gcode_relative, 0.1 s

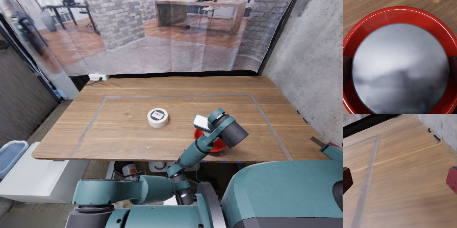R 325 -410 88, 94 2 -35, -9 -95 -31, 86. L 376 68 93, 42 -22 -88, -46 -89 0, 84. Camera 0 247 624, 68 2 -73, 1 -100 -2

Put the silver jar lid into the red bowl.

T2 G91 G1 X0.3 Y0.0 Z0.0 A0.0 B0.0 C0.0 S72.6
